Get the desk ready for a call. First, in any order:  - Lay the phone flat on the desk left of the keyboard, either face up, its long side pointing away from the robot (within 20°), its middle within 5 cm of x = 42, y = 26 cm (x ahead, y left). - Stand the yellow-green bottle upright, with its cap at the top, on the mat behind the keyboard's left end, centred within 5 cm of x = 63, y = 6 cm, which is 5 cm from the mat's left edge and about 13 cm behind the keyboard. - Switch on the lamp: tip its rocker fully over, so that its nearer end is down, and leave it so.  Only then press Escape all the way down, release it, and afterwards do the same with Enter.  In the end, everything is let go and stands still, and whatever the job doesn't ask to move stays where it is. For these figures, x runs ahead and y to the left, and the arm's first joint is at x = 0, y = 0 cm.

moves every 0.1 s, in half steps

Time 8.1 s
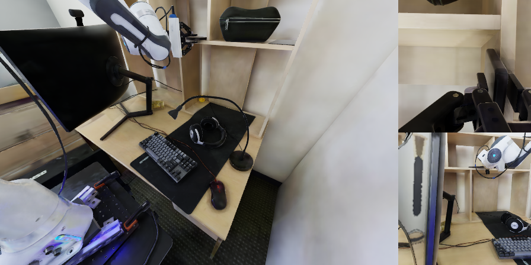C540 R495514457578500562501600499020e415474312

R502500498502500502475
R502500498502500502485
R500500498502500500488
R500498498502500500488
R500498498502500500488
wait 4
R492480490
R483460482
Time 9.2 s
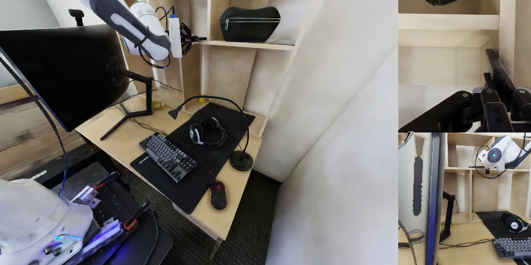C540 R495514457579500562500600500012e415474312

R465460461
R447460439
R434470418
R427480403
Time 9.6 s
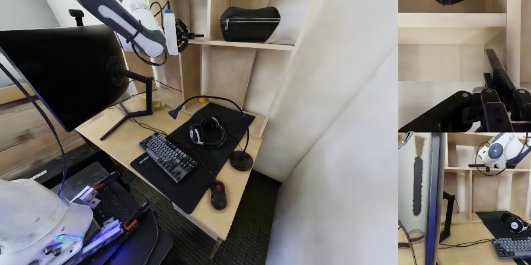C540 R490511453578501563499600500012e410471308

R424484396
R423488392
R423496394499506506490
R420506397500506512490
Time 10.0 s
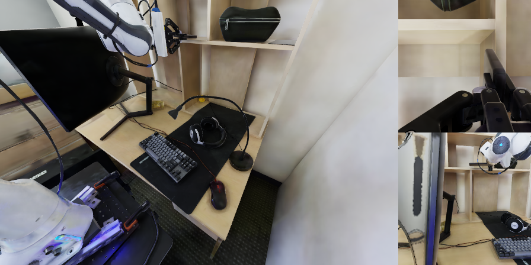C540 R481512442578504562496600499012e401466299

R423520414501508525490
R426534427501510535490
R435544445500512541490
R445548459498512542490
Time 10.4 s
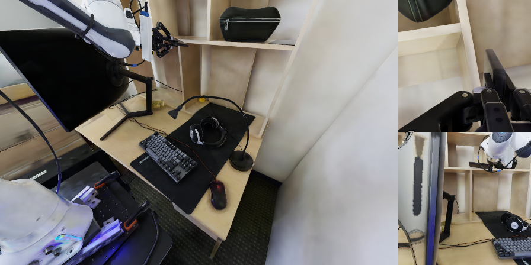C540 R471519434579519559475597502012e394464293

R451550468496512544490
R456552475496510544490
R457552478496510544490
R459552478496510544490
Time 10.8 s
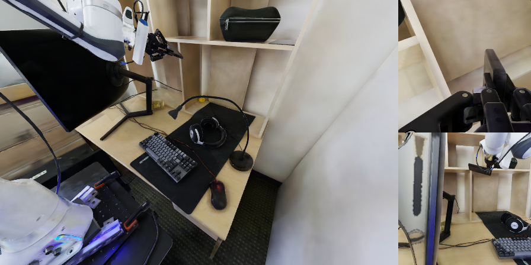C540 R464528433574540554450587504012e393464292

R459554478496510544490
R459554480494508544490
R459558482494508544490
R459560482493506546490
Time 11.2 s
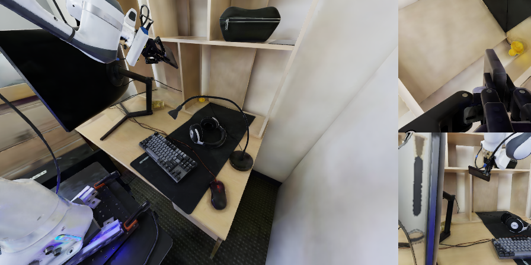C540 R458536431564559550430571508012e393464292

R458562484495506546490
R458564486495506546490
R459566488495506546490
R458566488495504548490
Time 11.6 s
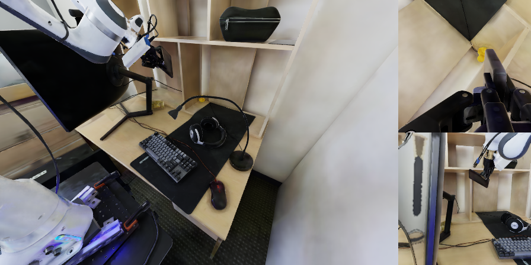C540 R453544430551572546416552512012e394464293

R457566490495504548490
R455566489495504548490
R455566489497504546490
R453566489497504546490
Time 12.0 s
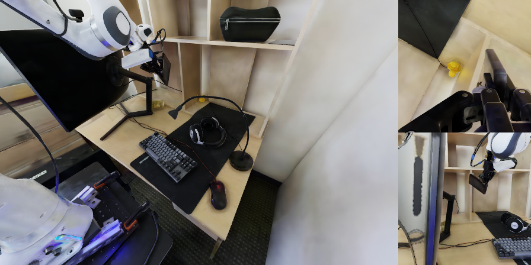C540 R447555429529585544405524518012e396464295

R454568487497504546490
R452568487497502546490
R450568486497502548490
R448568484495502548490
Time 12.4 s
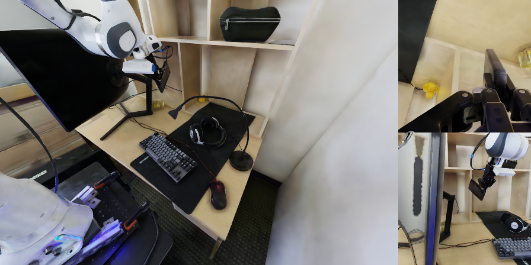C540 R441564429509589544403498523012e398465298

R446568484495502548490
R444566483495502548490
R440564482496502550490
R440564482498502551490
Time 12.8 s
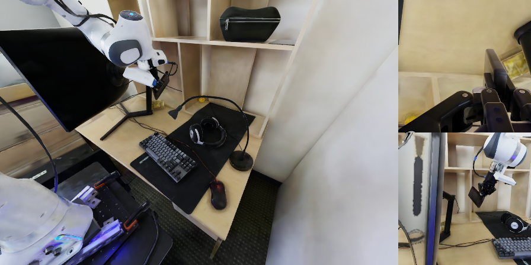C540 R434575426488589543408473529012e401467301

R440562482498500553490
R441564480498500553490
R439564478500502553490
R437562480502502553490
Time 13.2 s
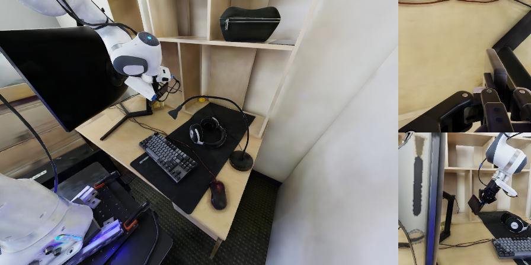C540 R427585423467584544420450534012e405469305

R433562477502502551490
R428560472502500551490
R425558465503500547490
R422556461504500545490
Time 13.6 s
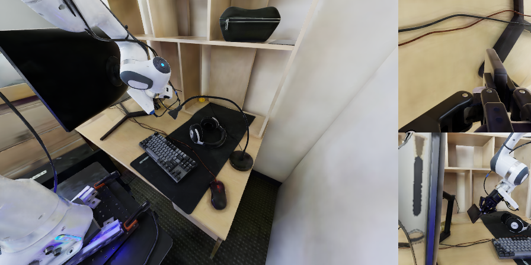C540 R420596420450573546436433538012e411472310

R421552456504500542490
R420546452505500538490
R419540444506498532490
R420534438505498525490
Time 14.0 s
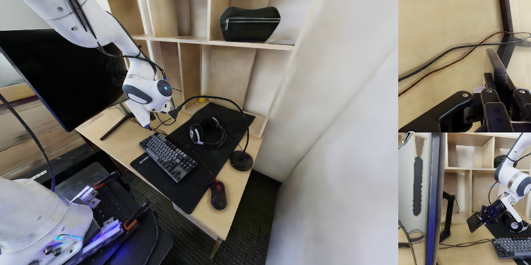C540 R411606413440564547450423540012e415475313

R421526432507496518490
R422520428506496511490
R421514424507494507490
R422512420507494505490
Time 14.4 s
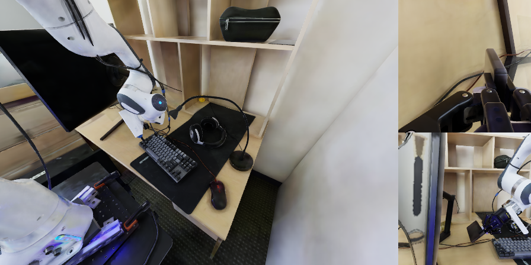C540 R403613404436561548454421540012e416475313

R426510417507494503490
R429508415506496501490
R447496435506496499490
R452500442506496499490
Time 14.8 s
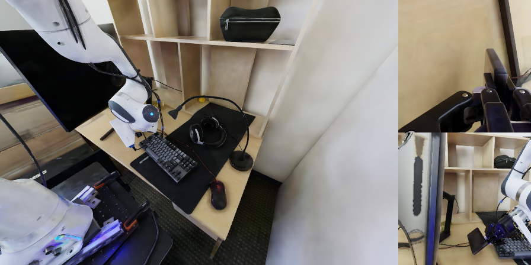C540 R395618395435560547456420540012e415475313

R458504451506496499490
R460508454506496499490
R466504463506496499490
R471508472506496499490
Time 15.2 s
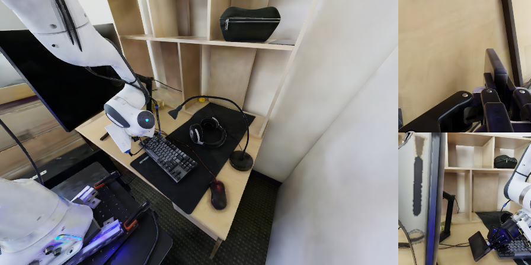C540 R392620389435559548456420540012e415475313

R474512479504496499490
R475514483504496499490
R474516485504496499490
R474514487506496499490
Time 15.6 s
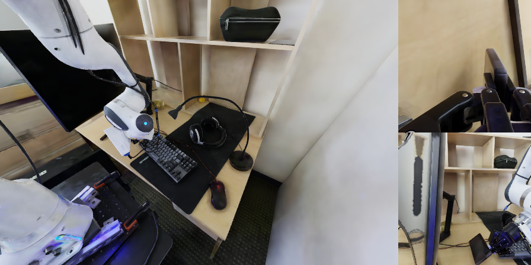C540 R391623388436560548455420540012e416476314

R474512487506496501490
R474512489504496501490
R476512489504496501490
R479506492504496499490
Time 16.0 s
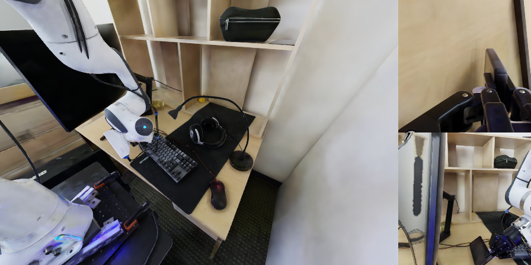C540 R390626386436560548455420540012e418477316

R480500496506496499490
R482494499506496499490
R482492499506496501490
R482492499504496501490
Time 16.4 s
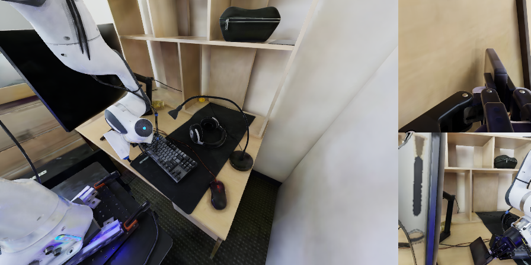C540 R390627386436560548455420540012e418478316

R482492499504496501490
R484492499504496501490
R486492497
R493494497
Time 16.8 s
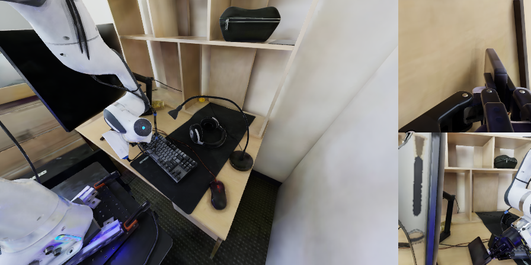C540 R388626386435559548454420538012e418478316

R497496495
R499496496
R500494498
R502494500
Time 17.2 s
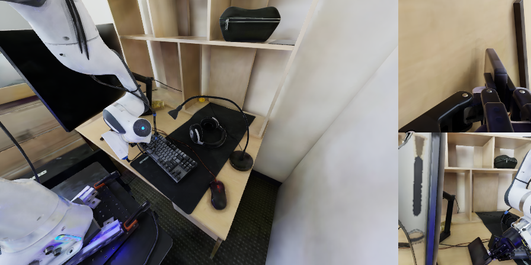C540 R387626386435559547454420538012e418478316

R502494500
R502494500
R502494500
R502496500
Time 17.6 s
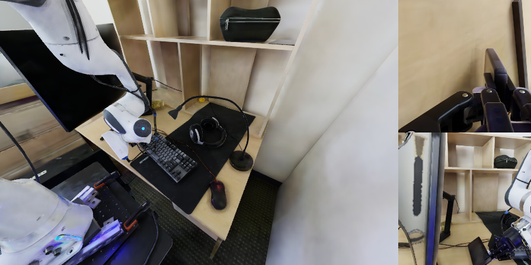C540 R388626386435559548455419537012e418478316

hold
hold
hold
hold
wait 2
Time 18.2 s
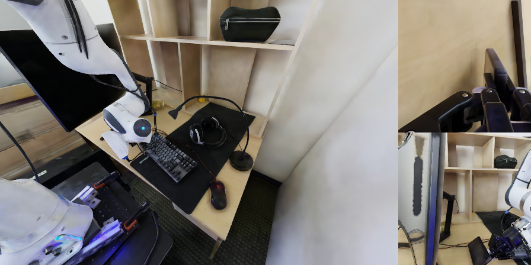C540 R388626386435559548455419537012e418477316

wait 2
R498504500
R498510500
R498514500
R500518500
R505526497495500493514
R507536495490500486511
R514542490483500481524
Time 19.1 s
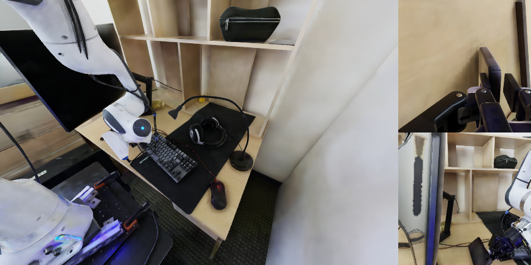C540 R389627385436561547452421538023e418477316

R514544489478500475515
R517538487477500473511
R521530488475502473500
R527520487475504473500
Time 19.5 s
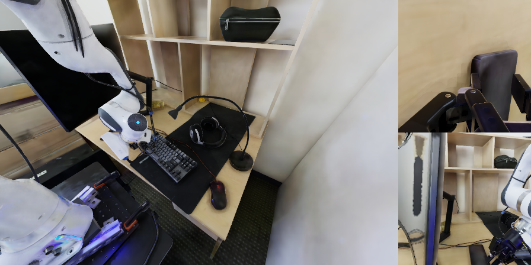C540 R391631382444572541443430544036e415477317

R529514485473504472500
R536470491478502477500
R541430498481502480500
R546408523486506487506
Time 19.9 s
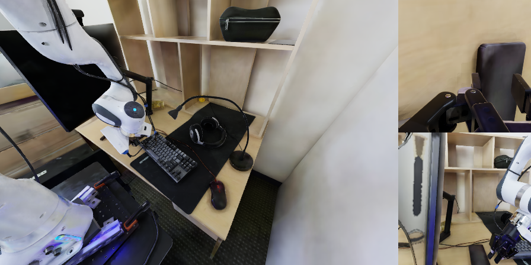C540 R396627382450580534437440549037e409473313

R549400544489510494506
R541426563492514500505
R537458574493516507500
R534490586492518511500
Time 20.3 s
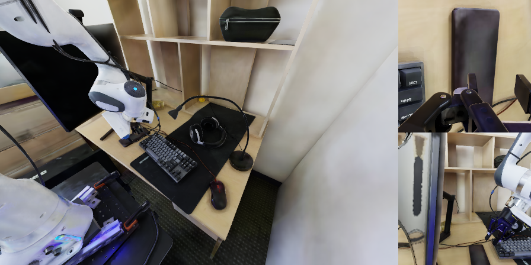C540 R402614391453581535439442553043e403468306

R535510594491518513500
R535522602491518513507
R535532606491518515507
R534536610491518515506
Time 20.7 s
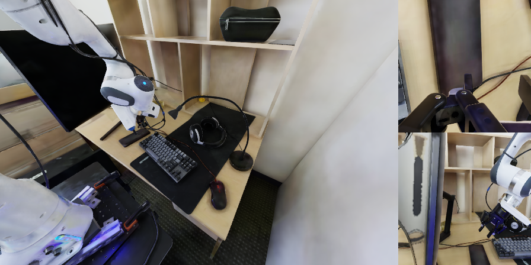C540 R406612401452580537445440558050e406470309

R534538610491518515500
R535538613491516515500
R535538613491516515500
R537538613491518515507
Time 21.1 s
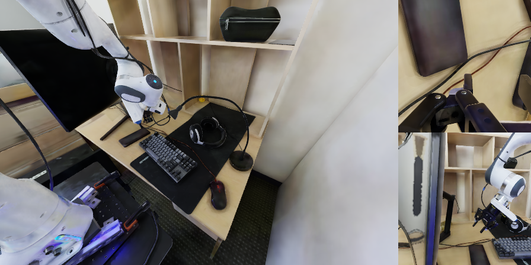C540 R410612417450577540454437563051e413476317

R537540613491518513507
R536542611491518513505
R536544611491516513500
R536544611491516513500
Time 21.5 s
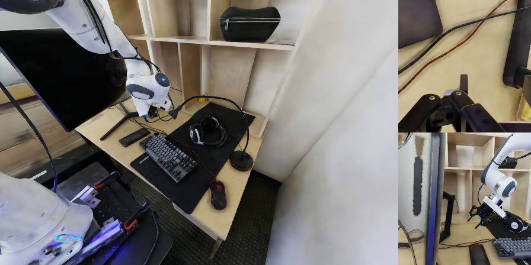C540 R414611429449574543462436566058e417481323

R538546611490516512500
R538548611490518512507
R538548611490518512507
R538550611490518512506
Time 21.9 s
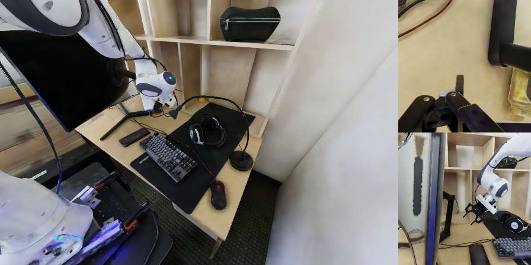C540 R419611445448572546472435570065e420489330

R538552609490516512500
R540554609490516512500
R540556609490516510500
R540556611490518510507
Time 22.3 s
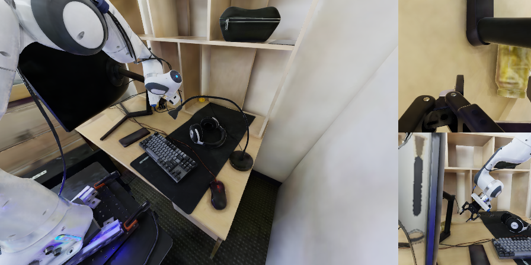C540 R424610459447569549482434573066e422498337

R538558611490518510507
R535558604490516510505
R531560593490514508500
R527560581491512506500
